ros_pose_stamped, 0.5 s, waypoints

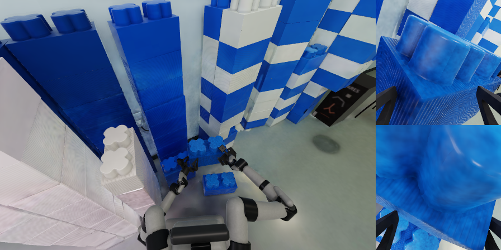R 521 -259 538, 70 21 -68, 52 -80 29, 90. L 496 -19 556, 83 -54 8, -52 -72 47, 90. Camera -51 25 1546, 67 -3 -75, -7 -100 -3
right_pose: {position: {x: 0.5207, y: -0.2590, z: 0.5377}, orientation: {x: 0.860, y: 0.315, z: 0.400, w: 0.022}}
right_gripper: {position: 0.0900}
left_pose: {position: {x: 0.4963, y: -0.0188, z: 0.5558}, orientation: {x: 0.676, y: -0.031, z: 0.634, w: 0.374}}
left_gripper: {position: 0.0900}

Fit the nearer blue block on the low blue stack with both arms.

right_pose: {position: {x: 0.5515, y: -0.1729, z: 0.5419}, orientation: {x: 0.840, y: 0.350, z: 0.413, w: -0.031}}
right_gripper: {position: 0.0898}
left_pose: {position: {x: 0.5140, y: 0.0108, z: 0.5637}, orientation: {x: 0.628, y: -0.007, z: 0.688, w: 0.364}}
left_gripper: {position: 0.0895}
